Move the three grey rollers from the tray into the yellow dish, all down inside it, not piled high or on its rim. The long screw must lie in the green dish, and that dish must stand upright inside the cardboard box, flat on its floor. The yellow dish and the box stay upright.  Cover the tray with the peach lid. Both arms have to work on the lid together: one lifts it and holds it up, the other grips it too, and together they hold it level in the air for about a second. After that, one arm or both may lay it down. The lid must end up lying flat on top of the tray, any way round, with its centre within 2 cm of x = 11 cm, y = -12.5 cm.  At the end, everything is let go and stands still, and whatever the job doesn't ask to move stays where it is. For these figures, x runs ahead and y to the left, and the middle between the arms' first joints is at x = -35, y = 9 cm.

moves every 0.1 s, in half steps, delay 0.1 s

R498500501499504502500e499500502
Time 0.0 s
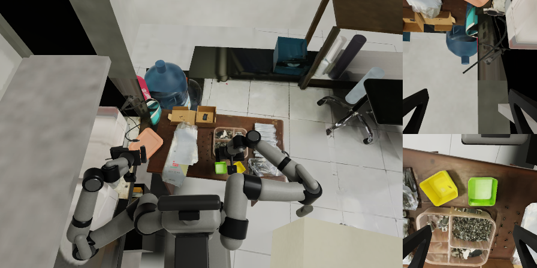C562 R528781359498600500400498496089e591718303 L422729352499561579400501498089e387742258

R488500505493512508500e499500504
R474500511487524517500e496498507
R465498521484538525500e493494510
R457494533481548530500e492492514
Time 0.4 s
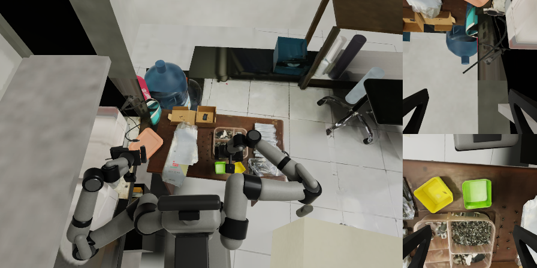C562 R525782360491599494401492509089e591717304 L422729352499561579400501498089e387742258

R458498542476556531500e489490517
R465504554478564527500e486488521
R474508561479568523500e486484521
R490520564478570517500e483480522
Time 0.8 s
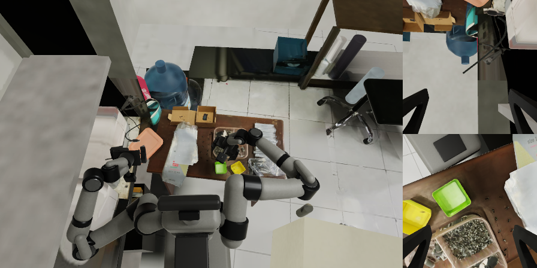C562 R518784368468594486417479553089e589715307 L422729352499561579400501498089e387742258

R512534564479572506500e481478522
R533544560482572497500e481476522
R553548553486568490500e480474519
R571550544491562483500e480472517
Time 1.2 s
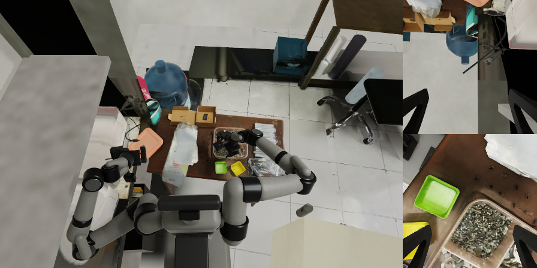C562 R523793378460591492457489590089e585711311 L422729352499561579400501498089e387742258

R584546535494556477500e481472515
R584536525497548476500e482476511
R578526519498538479500e485480510
R563516514499528483500e489484509
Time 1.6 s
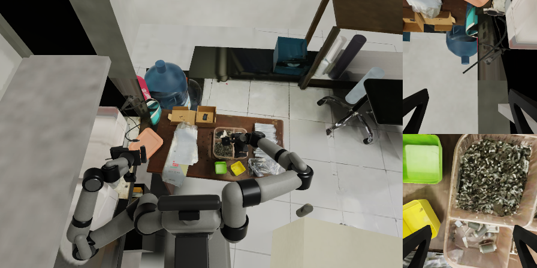C562 R544804383476597499497500600089e582705314 L422729352499561579400501498089e387742258

R535506508501516490500e492490506
R508500507501504496500e497496503
R496498505
R495500503
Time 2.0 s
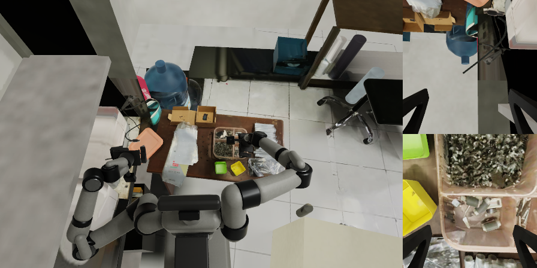C562 R549805384481598501504500600089e580704314 L422729352499561579400501498089e387742258

hold
hold
hold
hold
hold
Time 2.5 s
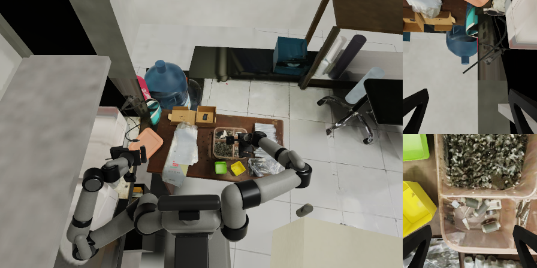C562 R548805384481598501504500600089e580704315 L422729352499561579400501498089e387742258

hold
R499502504496506501460
R496506505491512502460
R493508502489514503472
R491512495487512502493
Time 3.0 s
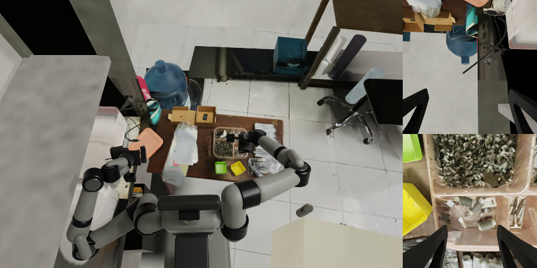C562 R549805386481598500510502600049e580705316 L422729352499561579400501498089e387742258

R493512496487512502500
R492510500487512502500
R490518497491508502500
R489528495
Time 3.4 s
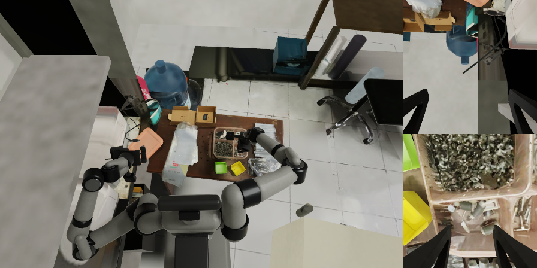C562 R548807386480598494518509598045e578707319 L422729352499561579400501498089e387742258

R492526491
R495524496
R494526498
R494524498
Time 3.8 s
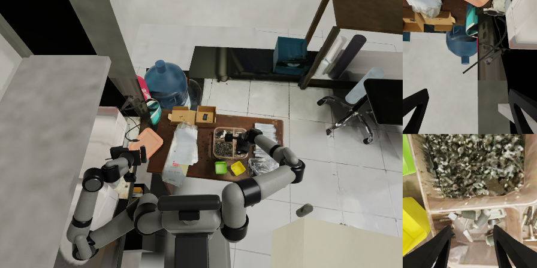C562 R546812385479597492519512598045e577710321 L422729352499561579400501498089e387742258

R494522498
R498518501
R498518501
R496518499
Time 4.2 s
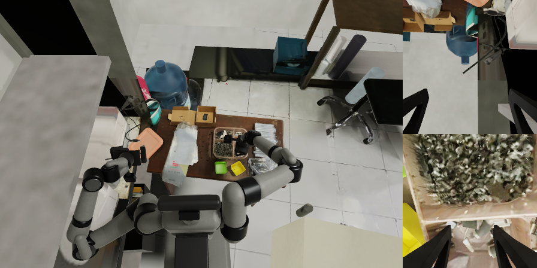C562 R545816385479597492519512597045e577712321 L422729352499561579400501498089e387742258

R496516501
R498514501
R498512501
R498510501
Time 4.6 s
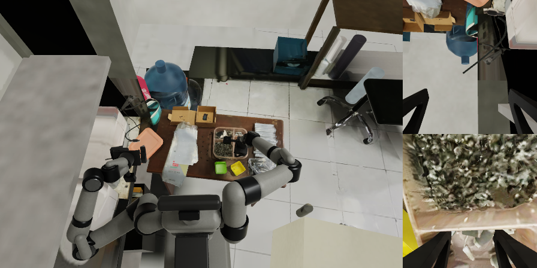C562 R545818384479597492519512597045e576714322 L422729352499561579400501498089e387742258

R498508499
R498506499506498500500
R500504500506498500487
R501504498502498501487
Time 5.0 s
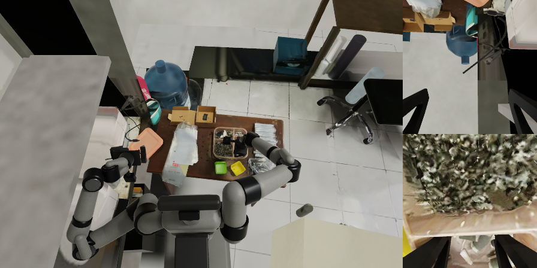C562 R545820385479598494520510598043e576715322 L422729352499561579400501498089e387742258

R497502497500498500493
R499502496
hold
R499502496
R499502498500500500464
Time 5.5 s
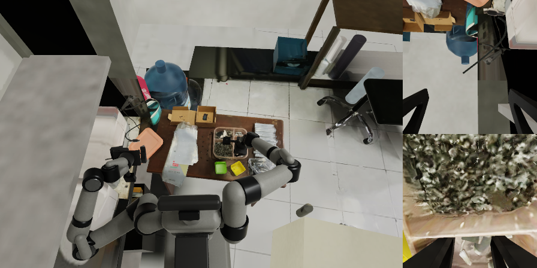C562 R545820385480598494519510598037e576715322 L422729352499561579400501498089e387742258

R497502497
R497502497500500500465
R499502498500500500465
R501502498500500500465
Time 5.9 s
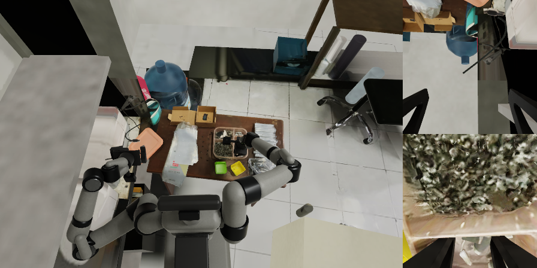C562 R545820385480598495519509598036e576714322 L422729352499561579400501498089e387742258

R502490499
R502478499
R504468501
R506462508
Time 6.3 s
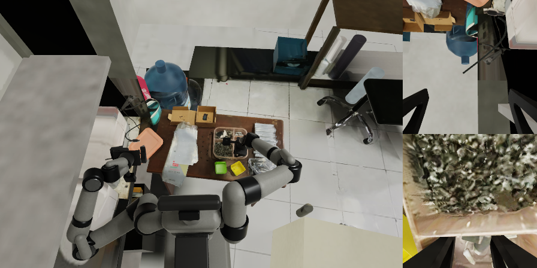C562 R544819384480598494518509598036e577714322 L422729352499561579400501498089e387742258

R507470506
R509472505
R512470501
R513464504
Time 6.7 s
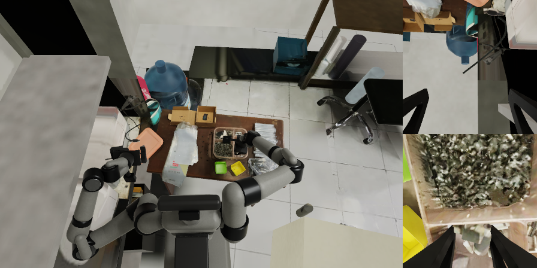C562 R544813385479598495517509598036e578710320 L422729352499561579400501498089e387742258

R513462504
R514464502
R514464502
R514472502
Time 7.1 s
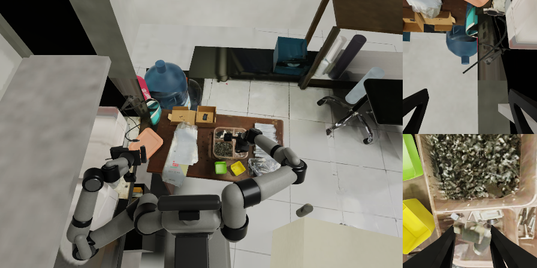C562 R546807385479598495517509598036e578707319 L422729352499561579400501498089e387742258

R510484503
R506492500
R504494499
R506494500
R506494500
R506494500
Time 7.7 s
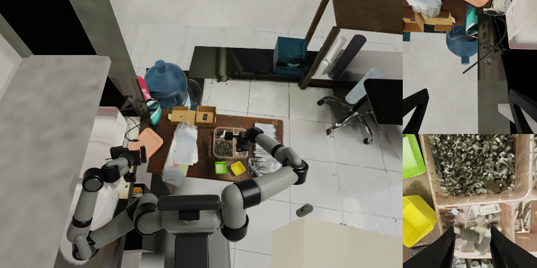C562 R546805386479598495517509598036e578705318 L422729352499561579400501498089e387742258

R506496502
R504498501
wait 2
R501498502502498501490e500500500
R502498509505494497490e500500500
R501498519512486495490e499500502
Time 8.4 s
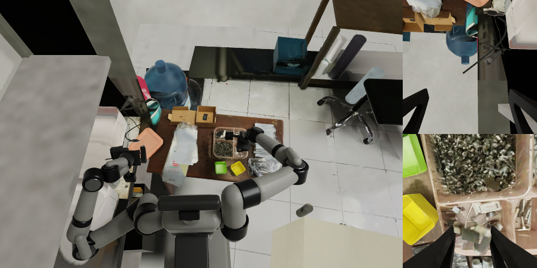C562 R547805385480598495518509598036e579705318 L422729352499561579400501498089e387742258

R498498527519476493490e498498501
R492494535525468493490e497498503
R487494538528462491490e497498503
R480492540530456490490e497498503
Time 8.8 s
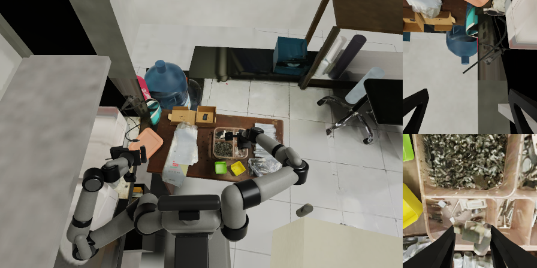C562 R548804390485599504502497600036e578704318 L422729352499561579400501498089e387742258

R472490538532450491490e495498503
R457488533532442491490e494496505
R447486524532436491490e494496507
R440486514529432492490e494496505
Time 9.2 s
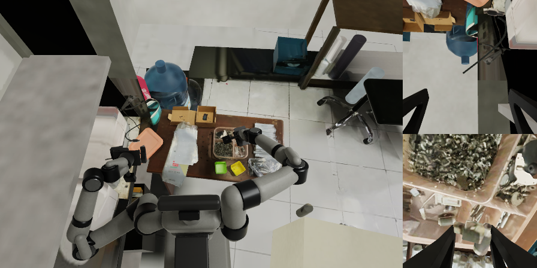C562 R545802397489597520466478591036e578704318 L422729352499561579400501498089e387742258

R439492501525430493490e494496505
R439496488521428492490e494498507
R441502472515426490490e494496507
R447506459511426491490e492496506
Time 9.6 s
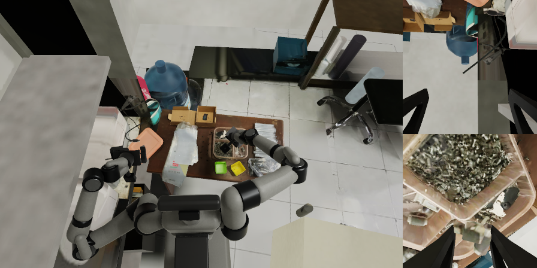C562 R535800396485595529425470559036e577703318 L422729352499561579400501498089e387742258

R457512448505426489490e492496506
R470516439500428487490e494496505
R482518434496432486490e494496505
R495520432494436484490e494496505
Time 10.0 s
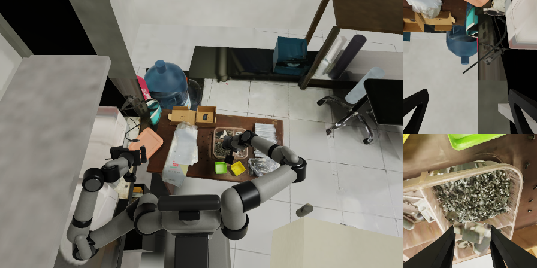C562 R530803386482596522404478515036e576702319 L422729352499561579400501498089e387742258

R508520431491440483490e494496505
R517516436489444482490e492496506
R527514445487450481490e494496507
R531510451487458481490e494498505
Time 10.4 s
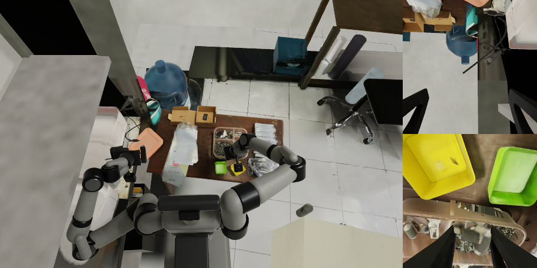C562 R535807373490599510403492476036e575701319 L422729352499561579400501498089e387742258

R531508457486464483490e494498505
R530506463488470484490e494498505
R523502471489476486490e494498505
R516500480492482491490e497500503
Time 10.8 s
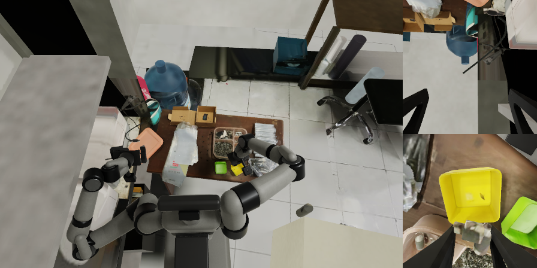C562 R543809366502600501410502456036e575700319 L422729352499561579400501498089e387742258

R506500487495488496490e497500503
R497502489496494499490e497502503
R494502492496496501490
R493500494
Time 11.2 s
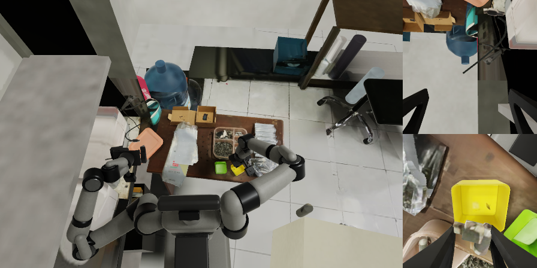C562 R545808364505600499413504451036e574700319 L422729352499561579400501498089e387742258

R493502494
R493502494
R495502496
hold
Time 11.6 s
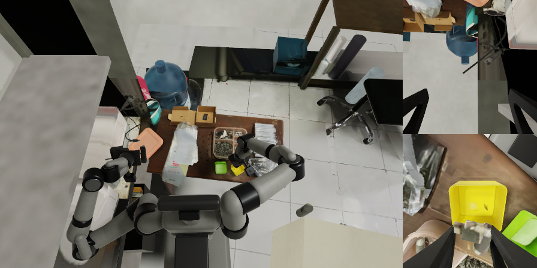C562 R544808364505600498413503450036e574700320 L422729352499561579400501498089e387742258

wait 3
R495510496
R492520493
R493518496
R498522499
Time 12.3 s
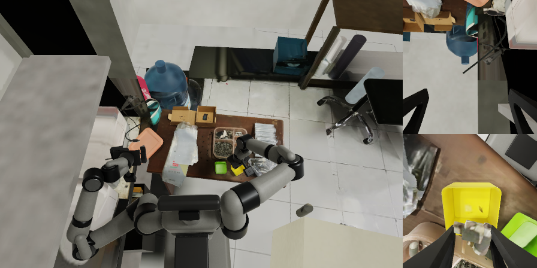C562 R543810362504600497414502449036e574701320 L422729352499561579400501498089e387742258

R501528502
R503524503
R506524502
R506532502
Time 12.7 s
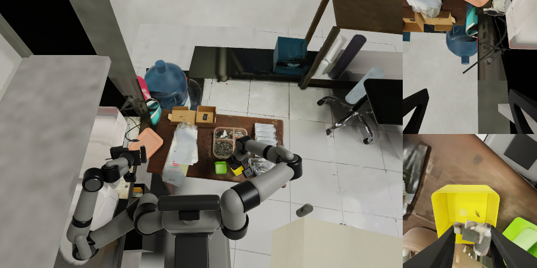C562 R541813362503600497414501449036e574703321 L422729352499561579400501498089e387742258

R507530496
R507524490
R504514501
R504508507
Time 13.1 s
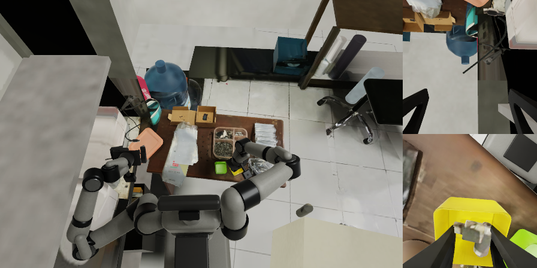C562 R542818361503600496414501449036e573706323 L422729352499561579400501498089e387742258

R506504508
R505504506503502497514
R505504506502502499507
R503502505502500499506
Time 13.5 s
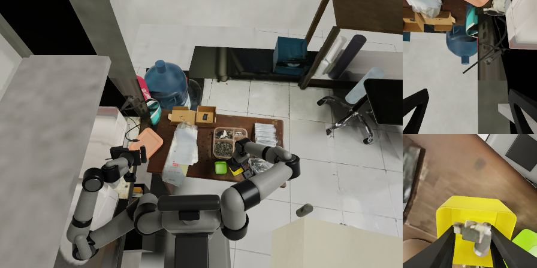C562 R542818362504600497414502449039e573706323 L422729352499561579400501498089e387742258

R501502502
hold
hold
hold
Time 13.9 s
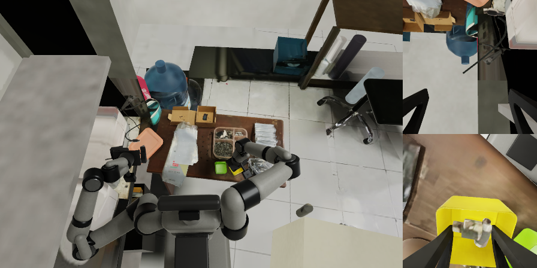C562 R542818362504600497414502449041e573706323 L422729352499561579400501498089e387742258

hold
R502490501
R502476501
R502468501
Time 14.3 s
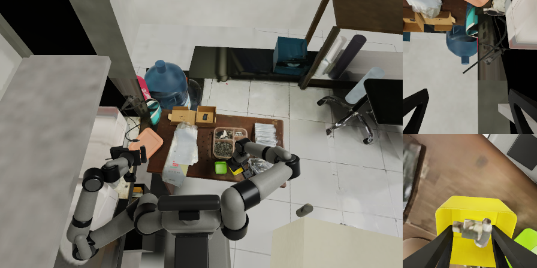C562 R542818362504600498414503449041e573706323 L422729352499561579400501498089e387742258

R500476500
R506476495498502499476
R506470495498502499476
R505464497500500500487
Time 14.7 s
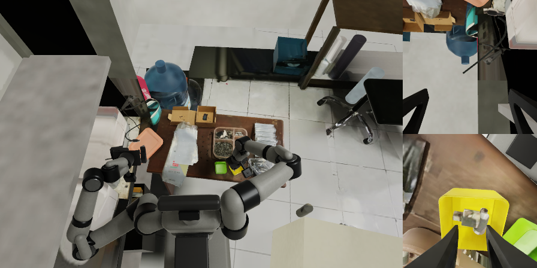C562 R541813363504600498414502449016e573703321 L422729352499561579400501498089e387742258

R505466497
R504466495
R501478496
R503488497
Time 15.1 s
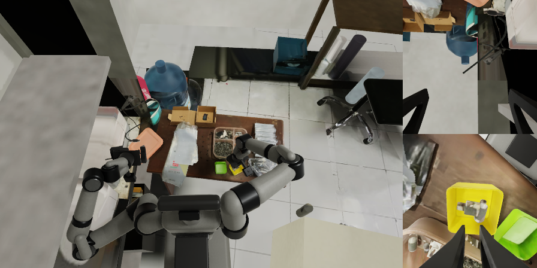C562 R542808363504600499414503449016e574700320 L422729352499561579400501498089e387742258

R504494495
R502496494
R502496494
R502496494
R503496497
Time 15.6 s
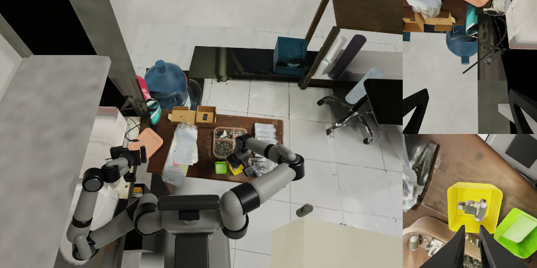C562 R542807363504600498414503449016e574699320 L422729352499561579400501498089e387742258

hold
hold
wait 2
R503500509501502498500e496502505
R515500536502506492500e491510516
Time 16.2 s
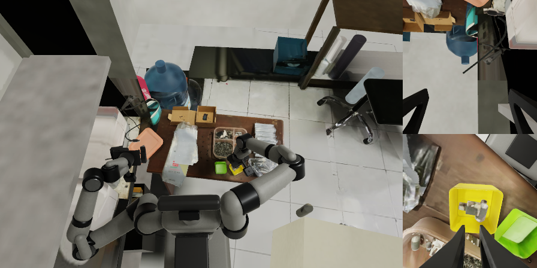C562 R542807362504600498414503449016e574699320 L422729352499561579400501498089e387742258

R526502568503510488500e482520532
R530502596506516485500e472530544
R525506593505518485500e466536551
R519508585502520486500e463540549
